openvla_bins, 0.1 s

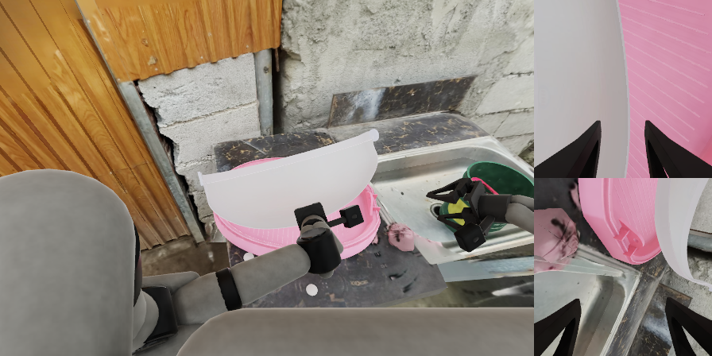R 405 68 626, -51 5 86, -53 -80 -27, 69. L 120 110 690, 14 -3 99, 31 95 -1, 35. Base. Camera 663, -1 -69 -72

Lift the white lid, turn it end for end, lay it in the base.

128 128 128 128 128 128 199 129 128 130 128 128 128 103 128 128 128
